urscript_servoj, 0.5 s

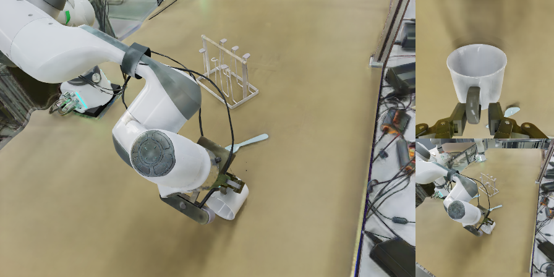R joints -56 55 40 -75 -5 112 76, 665 -231 109, 8 49 -87, -99 17 1, 28. Camera 860 -600 750, -35 56 -75, 91 41 -12
servoj([-0.9745, 0.9562, 0.6979, -1.3081, -0.0818, 1.9566, 1.3179])
rq_move(140)

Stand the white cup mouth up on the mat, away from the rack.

servoj([-0.9773, 0.9558, 0.7008, -1.3063, -0.0791, 1.9524, 1.3164])
rq_move(150)
